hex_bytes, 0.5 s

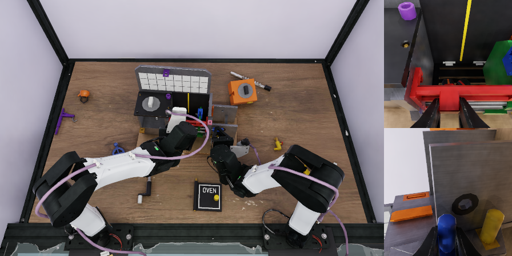R 94 872 506, -11 26 96, -1 97 -26, 14. L -40 837 508, 9 51 86, 100 -1 -9, 16. Camera 979, 1 86 51, 100 -1 0

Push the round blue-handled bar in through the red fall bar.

7E58067FC7FF7F87F5E71800800800800800800FFF
